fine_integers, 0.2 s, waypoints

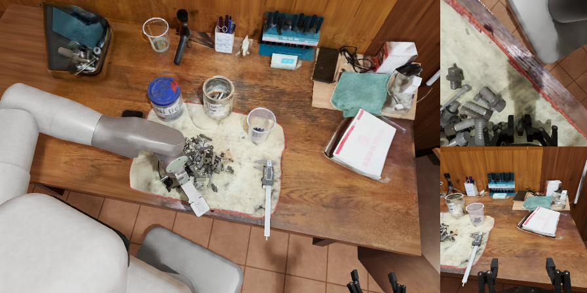R 252 -440 250, 90 35 -27, 36 -93 -2, 70. L 326 78 12, 0 0 -100, -86 51 0, 16. Camera 118 -151 949, 36 16 -92, 41 -91 0
25227,-44008,24957,-22953,-4073,-17357,7000,32583,7783,1199,15563,-27247,51,1565

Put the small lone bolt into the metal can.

25227,-44008,24957,-22953,-4073,-17357,7000,32463,7721,1106,15551,-27240,66,890
